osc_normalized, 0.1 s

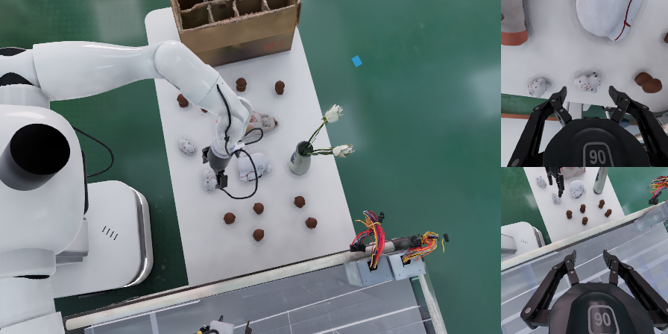R 342 -352 339, 27 45 -85, 94 -32 13, 63. L 312 96 58, -26 -9 -96, 31 -95 1, 94. Camera 404 -215 1333, 4 24 -97, 99 -15 0

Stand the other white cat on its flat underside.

[0.000, 0.000, 0.000, 0.000, 0.000, 0.000, -0.30, -0.008, -0.003, -0.037, 0.002, -0.001, -0.006, -0.93]
